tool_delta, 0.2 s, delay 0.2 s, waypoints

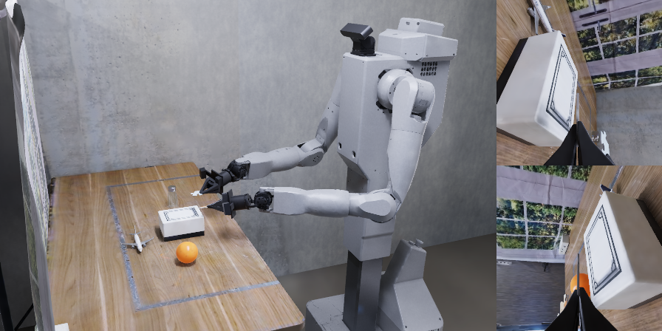R -189 775 1805, -68 20 -71, -2 96 29, 1. L -148 784 1686, -97 19 13, -16 -96 23, 1. Base. Camera 914, 0 34 94, 100 0 0

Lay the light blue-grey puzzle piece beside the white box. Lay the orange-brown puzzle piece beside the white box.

R525520495474505512499 L517479499526505489499 B500500500
